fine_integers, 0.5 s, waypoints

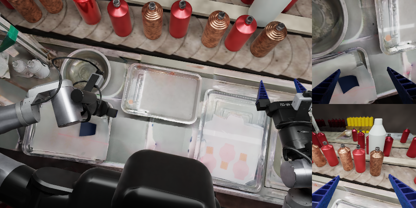R 439 -325 305, 93 25 -26, 25 -97 -1, 103. L 281 238 116, 21 -13 -97, -12 -99 11, 103. Camera 142 1 1076, 20 4 -98, 20 -98 0
43931,-32474,30486,-23549,-2960,-18017,10340,28095,23821,11569,29970,-1689,3363,10340

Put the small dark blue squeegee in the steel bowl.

43931,-32474,30486,-23549,-2960,-18017,10340,19437,28832,7777,31366,1651,-16,10340
